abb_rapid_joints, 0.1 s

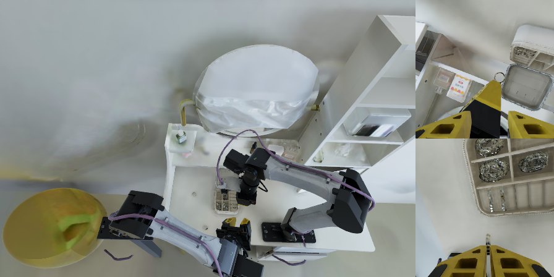R joints 56 78 55 -70 -12 -23, 87 -125 99, -19 8 -98, 96 -19 -20, 3. L joints -109 114 83 -51 -59 73, 6 -105 126, 79 -35 -50, 16 91 -39, 30. Camera -191 19 896, 57 -1 -82, 2 -100 3
T_ROB_R: MoveAbsJ [55.7,77.6,55.4,-70.2,-11.6,-23.1], vmax, fine, tool0;
T_ROB_R: g_MoveTo 2.6;
T_ROB_L: MoveAbsJ [-109.4,114.0,83.3,-51.3,-59.3,72.8], vmax, fine, tool0;
T_ROB_L: g_MoveTo 30.4;

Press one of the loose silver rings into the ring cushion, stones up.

T_ROB_R: MoveAbsJ [59.5,76.7,53.7,-62.5,-1.7,-25.8], vmax, fine, tool0;
T_ROB_R: g_MoveTo 0.0;
T_ROB_L: MoveAbsJ [-110.1,114.2,84.3,-54.4,-59.5,58.1], vmax, fine, tool0;
T_ROB_L: g_MoveTo 31.8;
